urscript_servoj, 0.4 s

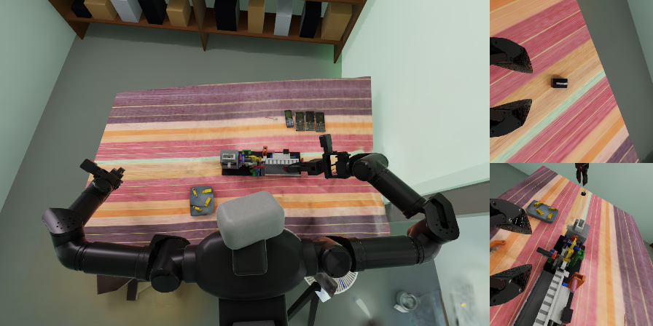R joints 75 -91 -65 -121 -115 44 8, 356 -195 254, 23 71 -67, 38 -70 -61, 48. L joints 44 101 2 -86 147 4 28, 402 661 104, 35 34 -87, 77 -63 6, 41. Camera 66 0 1286, 30 0 -96, -5 -100 -2
servoj([1.3017, -1.5948, -1.1304, -2.1089, -2.0155, 0.7629, 0.1323]) # right
rq_move(121) # right
servoj([0.7604, 1.7688, 0.0409, -1.5004, 2.5654, 0.0677, 0.4837]) # left
rq_move(141) # left

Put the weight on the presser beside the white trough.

rq_move(119) # right
servoj([0.8539, 1.8218, 0.0935, -1.4545, 2.6114, 0.0650, 0.4657]) # left
rq_move(138) # left
